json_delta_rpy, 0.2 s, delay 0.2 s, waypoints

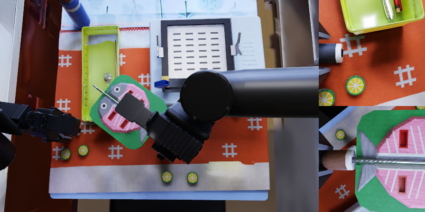R 264 -4 174, -1 0 -100, 82 -57 0, 30. L 312 311 21, -4 -26 -97, -99 16 0, 46. Camera 230 11 843, 19 2 -98, 1 -100 -2

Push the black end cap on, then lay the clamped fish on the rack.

{"right": {"position": {"x": -0.3, "y": 0.1, "z": 1.1}, "rotation": {"roll": 0.1, "pitch": 0.1, "yaw": 0.0}, "grip": 0.00}, "left": {"position": {"x": 0.8, "y": -0.8, "z": -3.0}, "rotation": {"roll": -0.1, "pitch": -0.2, "yaw": 0.1}, "grip": 0.00}}
